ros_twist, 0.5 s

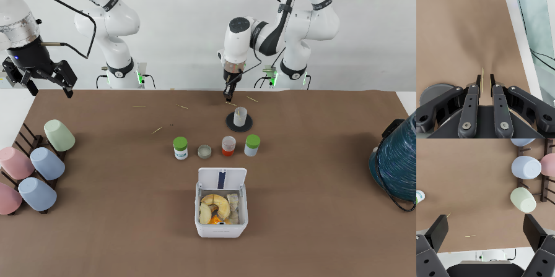R 541 -407 372, 1 0 -100, -9 -100 0, 88. L 209 93 33, -1 -1 -100, -93 37 1, 18. Camera 1058 -30 889, -59 3 -81, 1 100 2

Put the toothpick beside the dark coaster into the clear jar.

right_twist: {linear: {x: 0.000, y: 0.000, z: 0.000}, angular: {x: 0.00, y: 0.00, z: 0.00}}
right_gripper: {position: 0.088}
left_twist: {linear: {x: 0.001, y: 0.000, z: -0.012}, angular: {x: 0.00, y: 0.00, z: 0.00}}
left_gripper: {position: 0.018}
